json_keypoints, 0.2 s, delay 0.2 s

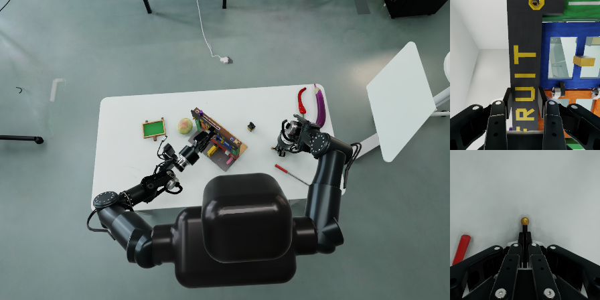R 396 -259 15, 2 10 -99, 98 -21 0, 6. L 426 49 215, 71 -71 0, 1 0 -100, 37. Camera 9 17 1214, 31 -1 -95, -7 -100 -1
{"right": {"points": [393.7, -271.6, 134.2, 383.5, -256.4, 14.9, 409.4, -262.0, 14.9]}, "left": {"points": [340.6, 134.0, 214.2, 425.7, 49.3, 185.8, 425.4, 49.2, 243.2]}}

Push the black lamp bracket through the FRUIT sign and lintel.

{"right": {"points": [391.0, -270.1, 146.4, 384.1, -255.6, 27.0, 403.6, -259.8, 27.1]}, "left": {"points": [340.5, 134.1, 214.2, 425.6, 49.4, 204.5, 425.5, 49.4, 224.5]}}
